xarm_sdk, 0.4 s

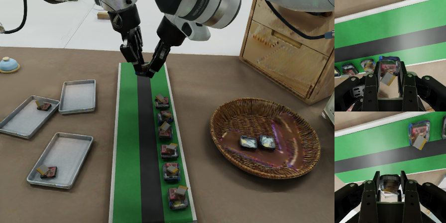R 655 12 111, 5 42 -91, -99 13 1, 38. L 662 47 126, -3 -24 -97, 99 -12 0, 34. Camera 6 -17 516, 75 -3 -66, -1 -100 3
right.set_servo_cartesian([655.2, 11.9, 110.8, 179.7, 24.8, -97.8])
right.set_gripper_position(367)
left.set_servo_cartesian([662.5, 47.2, 125.7, 179.7, 13.9, 82.9])
left.set_gripper_position(326)

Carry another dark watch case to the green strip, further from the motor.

right.set_servo_cartesian([655.0, -11.0, 103.9, 180.0, 24.8, -91.6])
right.set_gripper_position(0)
left.set_servo_cartesian([625.9, 87.8, 145.5, 179.9, 10.6, 84.3])
left.set_gripper_position(329)
